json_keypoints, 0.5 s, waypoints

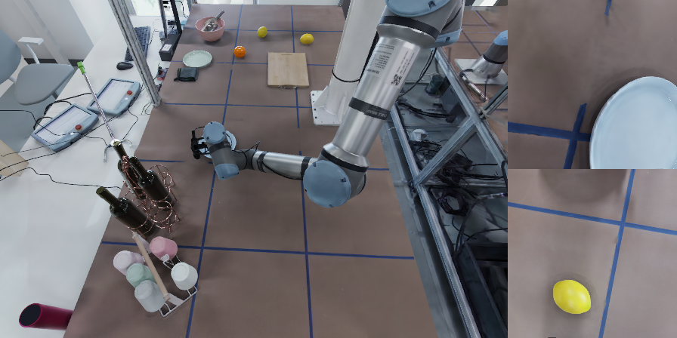R 447 -786 244, -1 4 -100, 17 -98 -4, 88. L 587 385 66, 11 -41 -91, 23 -88 42, 88. Camera 383 1102 1001, 4 -56 -83, -100 -5 -1
{"right": {"points": [448.2, -791.6, 364.0, 437.4, -733.6, 246.5, 456.1, -839.4, 241.8]}, "left": {"points": [573.6, 434.4, 174.7, 599.0, 338.2, 88.7, 574.6, 432.6, 43.2]}}

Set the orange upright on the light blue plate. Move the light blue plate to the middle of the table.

{"right": {"points": [540.3, -650.9, 277.7, 528.5, -601.1, 156.5, 547.8, -706.9, 158.9]}, "left": {"points": [572.9, 430.8, 175.0, 598.5, 334.4, 89.3, 574.3, 428.8, 43.5]}}
